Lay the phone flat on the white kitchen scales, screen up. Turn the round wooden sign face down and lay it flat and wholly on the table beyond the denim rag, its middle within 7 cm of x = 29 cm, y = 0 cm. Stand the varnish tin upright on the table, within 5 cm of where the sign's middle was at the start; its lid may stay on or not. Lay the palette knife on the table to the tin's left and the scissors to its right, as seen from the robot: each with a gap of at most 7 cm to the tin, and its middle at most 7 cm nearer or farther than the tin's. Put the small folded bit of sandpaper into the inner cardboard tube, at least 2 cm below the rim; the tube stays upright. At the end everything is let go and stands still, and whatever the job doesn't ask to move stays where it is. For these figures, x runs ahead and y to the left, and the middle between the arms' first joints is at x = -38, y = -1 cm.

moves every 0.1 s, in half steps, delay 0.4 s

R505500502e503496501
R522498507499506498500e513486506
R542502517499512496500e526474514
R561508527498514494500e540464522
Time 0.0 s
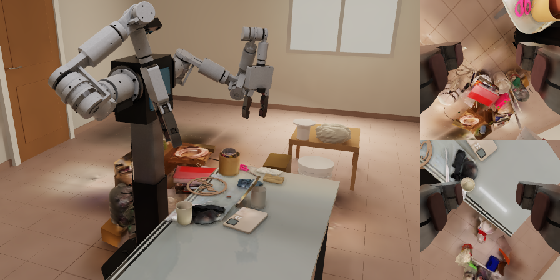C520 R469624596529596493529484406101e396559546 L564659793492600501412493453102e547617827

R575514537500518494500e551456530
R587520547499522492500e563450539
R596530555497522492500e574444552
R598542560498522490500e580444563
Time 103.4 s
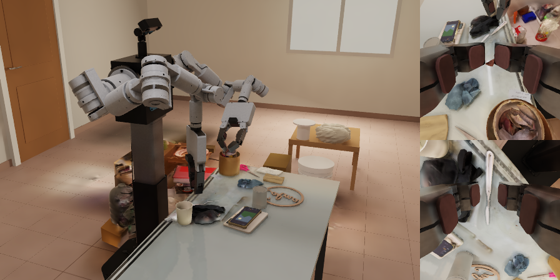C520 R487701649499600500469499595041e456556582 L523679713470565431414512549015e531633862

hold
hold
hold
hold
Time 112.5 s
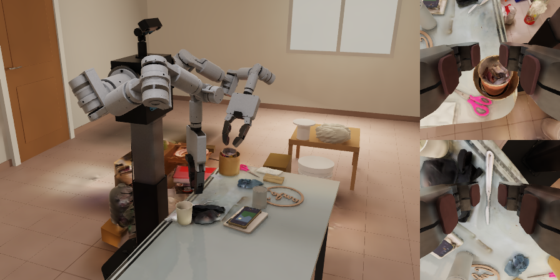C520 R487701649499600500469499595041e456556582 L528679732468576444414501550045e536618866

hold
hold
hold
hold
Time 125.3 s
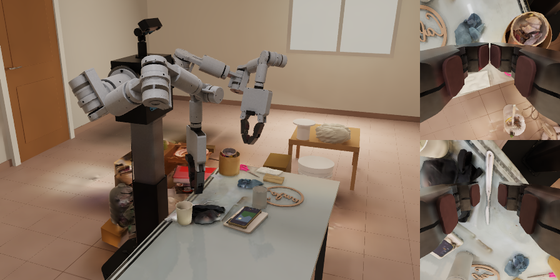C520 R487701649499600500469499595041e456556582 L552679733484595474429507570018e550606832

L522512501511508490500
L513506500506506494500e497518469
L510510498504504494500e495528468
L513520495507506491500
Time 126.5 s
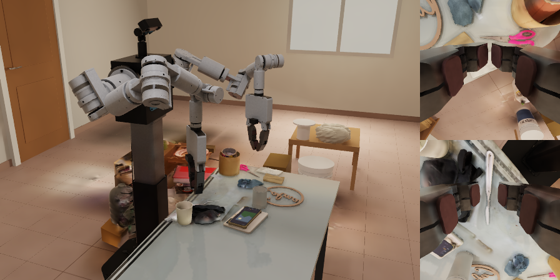C520 R487701649499600500469499595041e456556582 L564688733502600494441506581019e549609812

L504524501506506494500e487532475
L499526498504504494500
L499526498504504494500
L500524500507504495500
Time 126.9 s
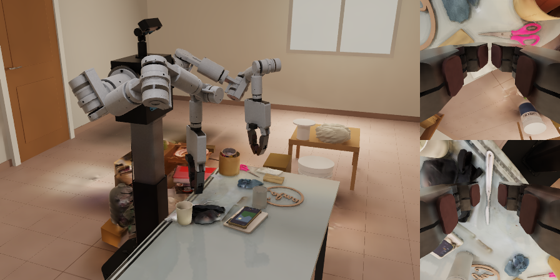C520 R487701649499600500469499595041e456556582 L565693733507600499445505583020e548612808

L500522500505504496500e488526479
L502520499505504496500e486532484
L499520498503504497500
L499516498503504497500
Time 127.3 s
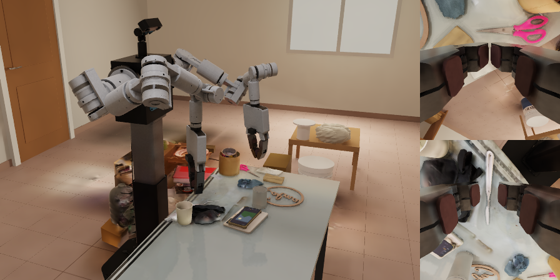C520 R487701649499600500469499595041e456556582 L566698733511599502448504585019e547617805

L500516500
L500514500503502497500e490518491
L500512500e490518489
L497510497501502497500
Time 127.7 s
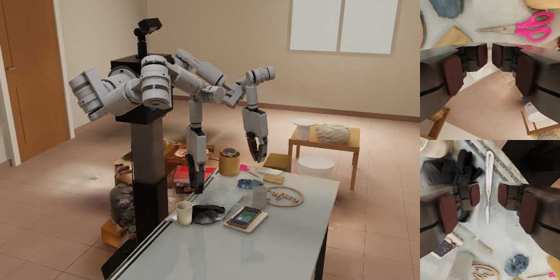C520 R487701649499600500469499595041e456556582 L566703733515599506451502587021e544622801

L500508500
L500510500502502499500
L500508500
L500508500501502497500
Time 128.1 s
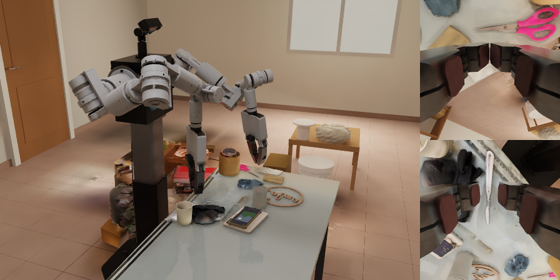C520 R487701649499600500469499595041e456556582 L566706733517598507452502588018e543624800

L500508500
L500506500
L500504500502500499500
L501504502
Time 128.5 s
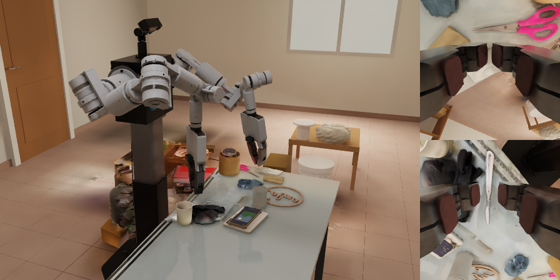C520 R487701649499600500469499595041e456556582 L566707733519598508453501588021e543625799

L500504500
L502506499502502499500
L500506500
L500504500
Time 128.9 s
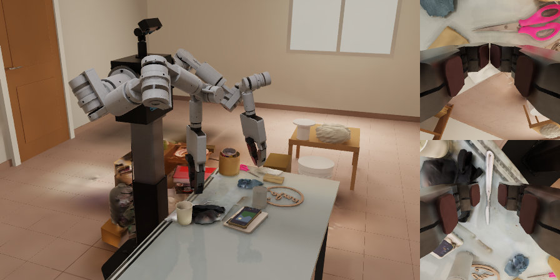C520 R487701649499600500469499595041e456556582 L566708733520598509454501589019e542625799

L500504500501500497500
L500506500
L500506500
L500504500502502499500
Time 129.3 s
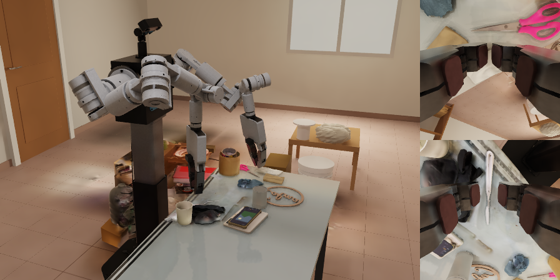C520 R487701649499600500469499595041e456556582 L567709733520597510454500589020e542626798

hold
hold
hold
hold
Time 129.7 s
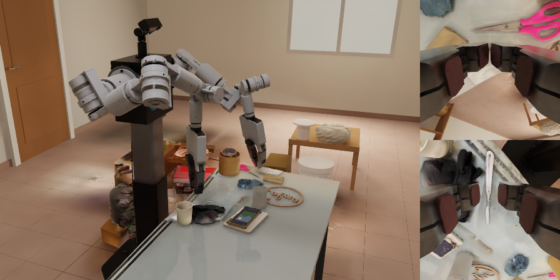C520 R487701649499600500469499595041e456556582 L567710733521597511455500589019e542626798

hold
hold
hold
hold
hold
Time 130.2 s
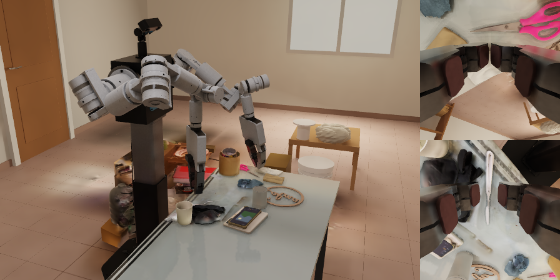C520 R487701649499600500469499595041e456556582 L567711733521597511455500589018e542626797

hold
hold
hold
hold
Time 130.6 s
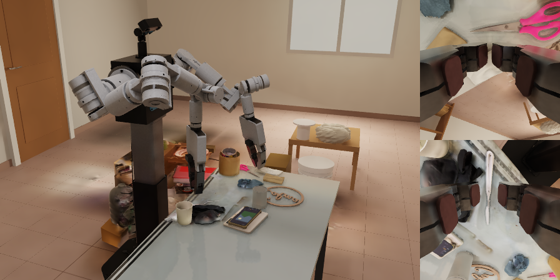C520 R487701649499600500469499595041e456556582 L567711733521597511455500589021e542626797

hold
hold
hold
hold
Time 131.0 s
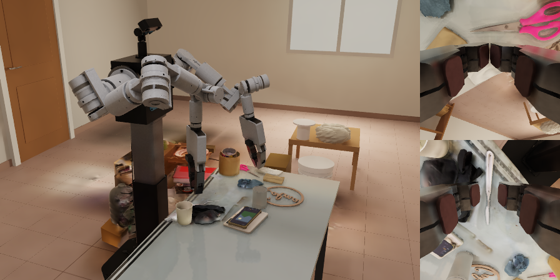C520 R487701649499600500469499595041e456556582 L567711733521597511455500589018e542626797

hold
L500504500
L502506499
L501504497
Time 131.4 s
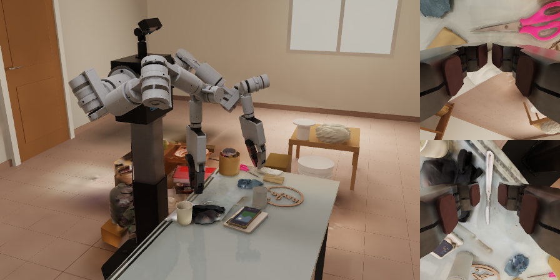C520 R487701649499600500469499595041e456556582 L567711733521597511455500589021e542626797

L500504500
L499504498
L501504497
L502504499
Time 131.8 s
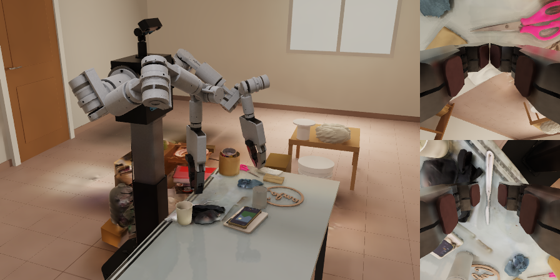C520 R487701649499600500469499595041e456556582 L567711733522597511455500589018e542626797

L500504500
L499504498
L499504498500502500500
L499504498
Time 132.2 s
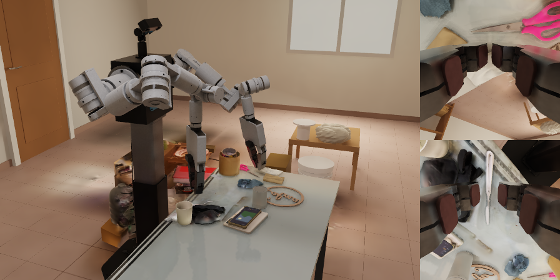C520 R487701649499600500469499595041e456556582 L567712733522597511455500589020e541627797

L502504499
L502504499
L500504500
L499504498
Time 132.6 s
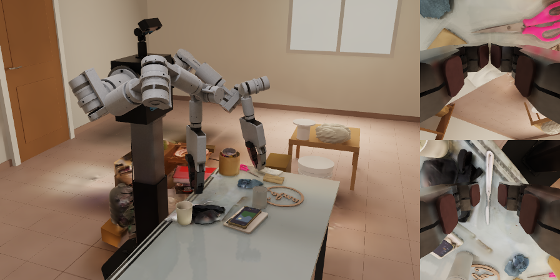C520 R487701649499600500469499595041e456556582 L567713732522597511456500590019e541627797

L501504497
L500504500
L500504500
L500506500
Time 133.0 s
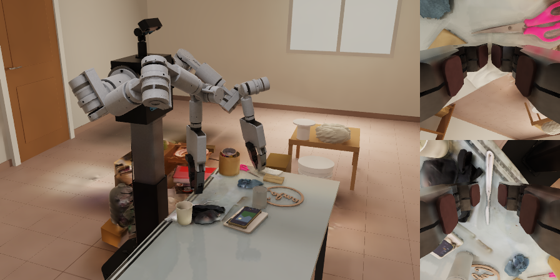C520 R487701649499600500469499595041e456556582 L567714732522597511456500590019e541627797

L500504500
L500504500
hold
L500504500
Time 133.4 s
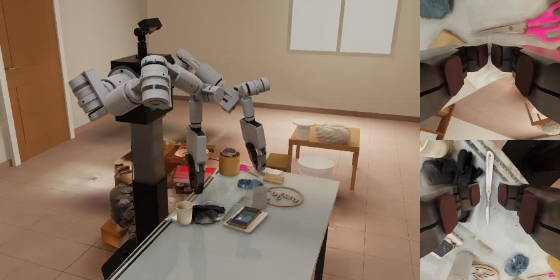C520 R487701649499600500469499595041e456556582 L567715732522597511456500590020e541628797

L500504500
L498504501
L498506501
L500506500
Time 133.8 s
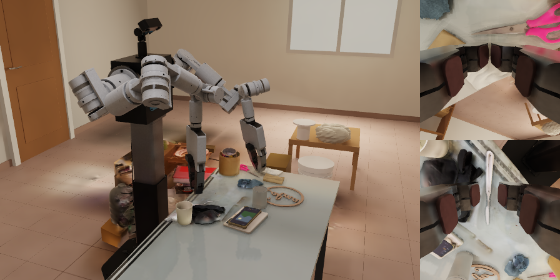C520 R487701649499600500469499595041e456556582 L567715732522597511456500590019e541628797

L500504500
L500504500
L500504500
L500504500
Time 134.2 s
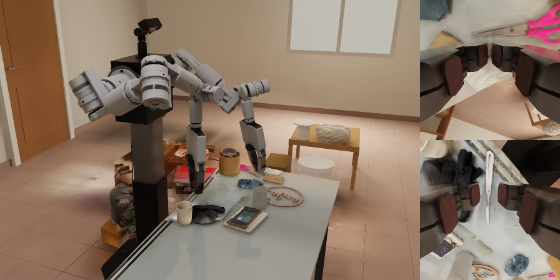C520 R487701649499600500469499595041e456556582 L567716732522597511456500590021e541628797

hold
L500504500
L500506500
L498504501
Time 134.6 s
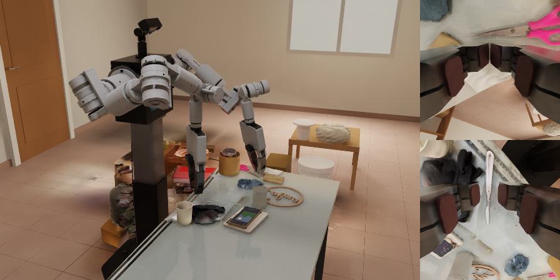C520 R487701649499600500469499595041e456556582 L567717732522597511456500590018e540629797

L500504500
hold
L500504500
L500504500
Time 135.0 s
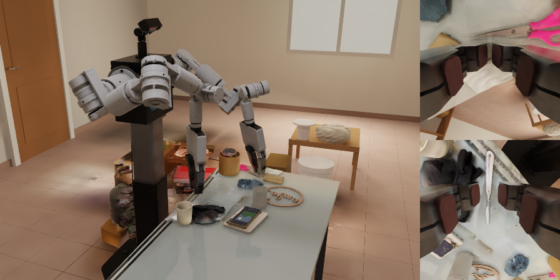C520 R487701649499600500469499595041e456556582 L567718731522597511456500590021e540629797

L498504501
L498504501
hold
L500504500
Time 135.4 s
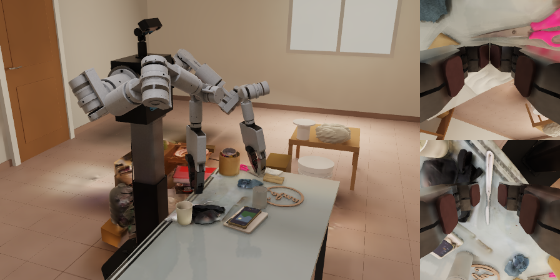C520 R487701649499600500469499595041e456556582 L567719731522597510456500590018e540630797

L500506500
hold
L500500500
hold
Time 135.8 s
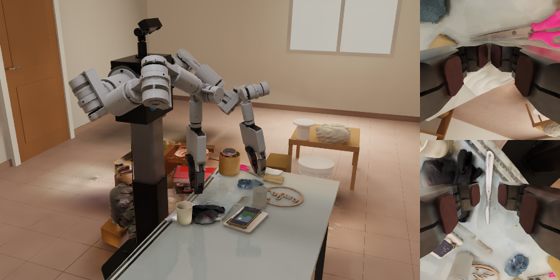C520 R487701649499600500469499595041e456556582 L567719731522597510456500590020e540630797

L500500500
L498498501
L498496501
L500496500
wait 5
L498500501
L495498498
L497498497
L497498497
L495500498
L495500498
L497500497498504501500
L497500497
L494500496498504501500
L497500497501506502500
L497500499501506502500
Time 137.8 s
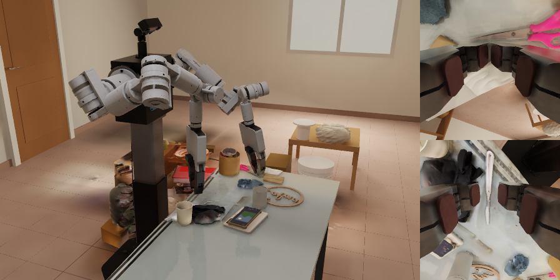C520 R487701649499600500469499595041e456556582 L566719731522597510457500590020e540630797

L497500497499504503500
L497500497499504503500
L497500499498504501500
L497500497498504501500
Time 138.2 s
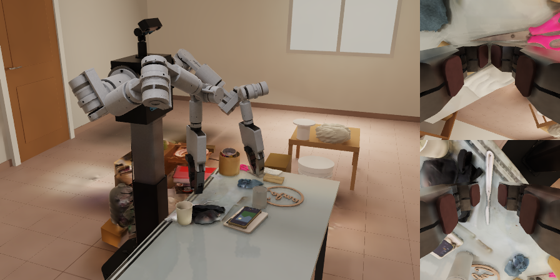C520 R487701649499600500469499595041e456556582 L565719730521597509460500592020e540630798

L497502497501504502500
L497500499501504502500
L497500497499506503500
L495500498499506503500
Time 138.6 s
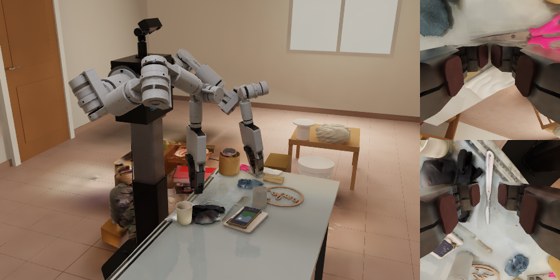C520 R487701649499600500469499595041e456556582 L564719729520598507464501593020e540630798

L496500499501504502500
L497500497501504502500
L497500497498506501500
L497500497498506501500e496512506
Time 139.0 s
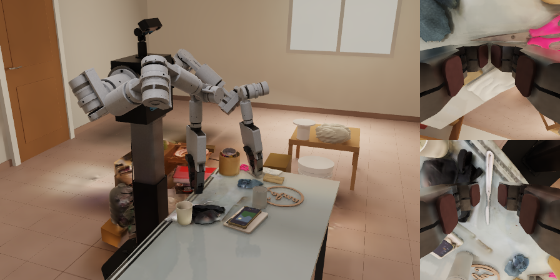C520 R487701649499600500469499595041e456556582 L563719729519598506467500595020e540630799

L497500497499504503500
L494500496499504503500
L496500499501504502500
L496502499501506502500
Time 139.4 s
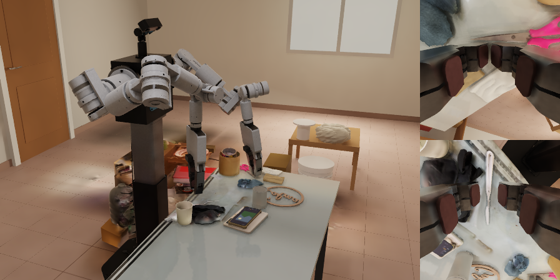C520 R487701649499600500469499595041e456556582 L563719728518598505471500596020e541630799

L497500497499506503500
L497500497499504503500
L497500499499504503500
L495500498499506503500
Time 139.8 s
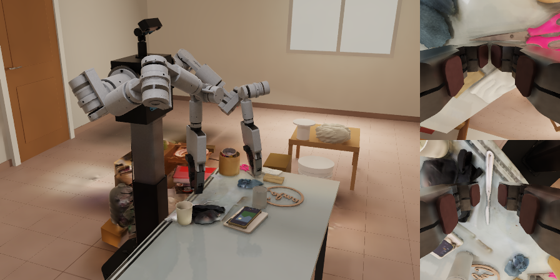C520 R487701649499600500469499595041e456556582 L562719728517598505474500597020e540631800

L496500499
L497500497501504502500
L497500497501506502500
L497500499499506503500
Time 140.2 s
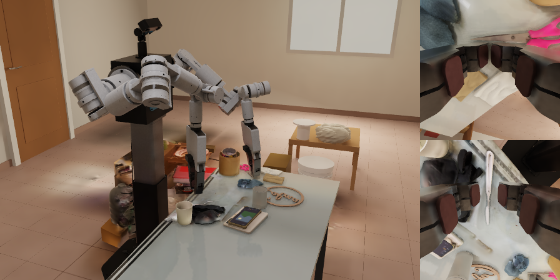C520 R487701649499600500469499595041e456556582 L561719727515599503478500598020e540631800

L496500499e496510499
L495500498501504502500e495510498
L492502496501506502500
L495500498499506503500
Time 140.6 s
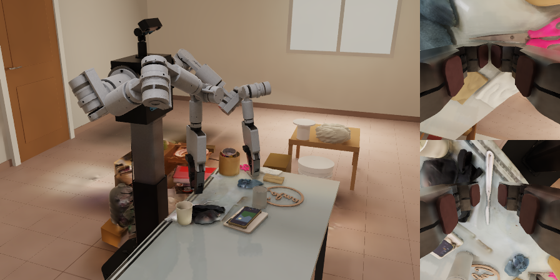C520 R487701649499600500469499595041e456556582 L560720727513599502482500598020e540631801

L497500497
L497500499501504502500
L496500499501506502500
L497500497498506501500
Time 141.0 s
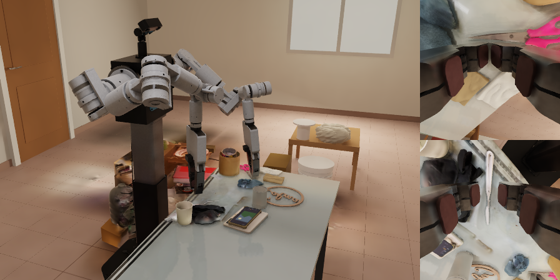C520 R487701649499600500469499595041e456556582 L560720727512599502486500599020e540632801

L495500498499504503500
L496500499501504502500
L497500499501506502500
L496500499499506503500
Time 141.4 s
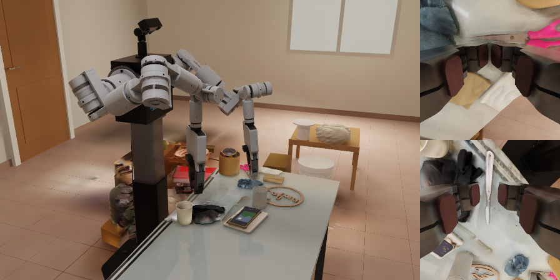C520 R487701649499600500469499595041e456556582 L559720726511599501490500599020e540632801

L496500499499504503500
L496502499501504502500e494508496
L495500498501506502500e494508494
L495500498
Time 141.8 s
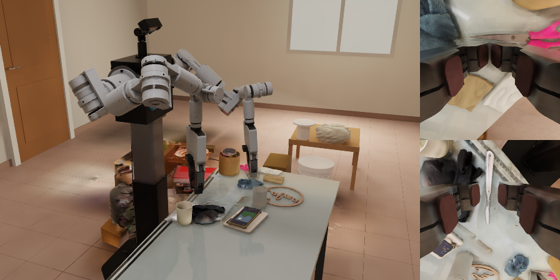C520 R487701649499600500469499595041e456556582 L557720726509600501494500600020e540632801

L497500497501504502500
L495500498501506502500
L496500499
L496500499498504501500
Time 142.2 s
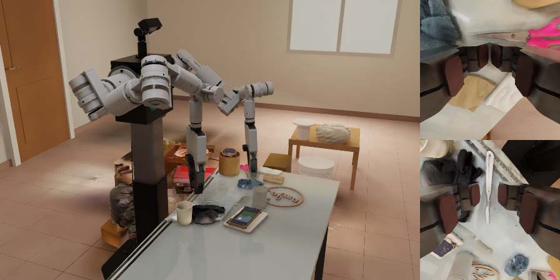C520 R487701649499600500469499595041e456556582 L558720725508600500497500600020e540633801

L496500499498506501500
L495500498500506500500
L496500499501506502500
L496500499
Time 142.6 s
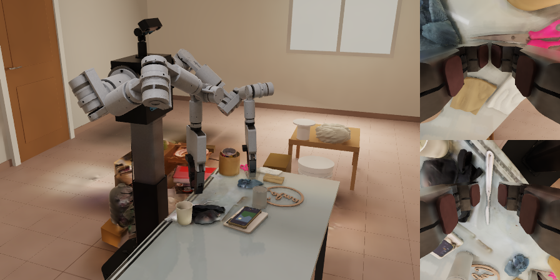C520 R487701649499600500469499595041e456556582 L556720725507600500501500600020e540633801

L496500499500504500500
L495500498500506500500
L496500499
L496500499500504500500
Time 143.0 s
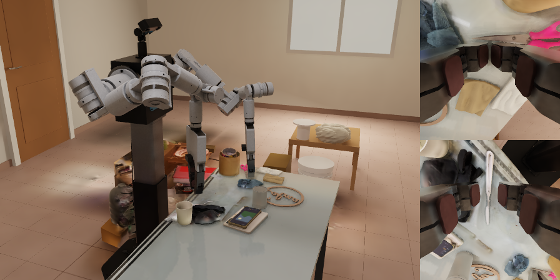C520 R487701649499600500469499595041e456556582 L555719724506600499505500600020e540633801

L496500499500506500500e494510496
L496500499500506500500e494510496
L492500496500506500500
L494500500
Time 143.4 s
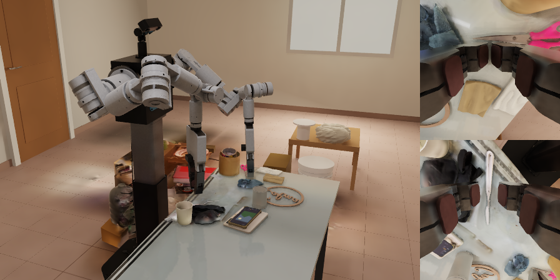C520 R487701649499600500469499595041e456556582 L554719724506600499508501600020e540633801

L496500499500504500500
L496500499500506500500
L496500499500506500500
L496500499500506500500
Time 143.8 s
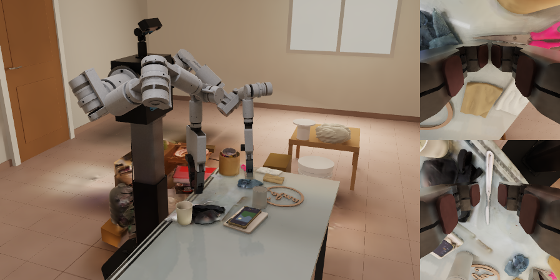C520 R487701649499600500469499595041e456556582 L554720724506600499512500599020e539634801

L496500499
L494500500500504500500
L494500500500506500500
L496500499500506500500
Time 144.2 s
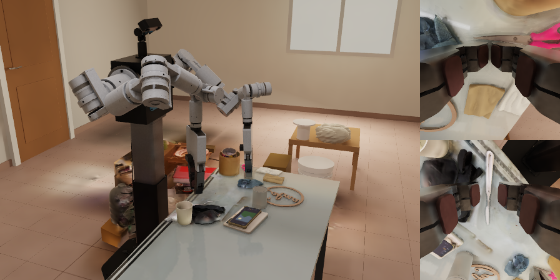C520 R487701649499600500469499595041e456556582 L553719724506600499516500599020e539634801

L496500499500506500500
L496500499e494510496
L496500499500504500500e492512496
L493500498500506500500
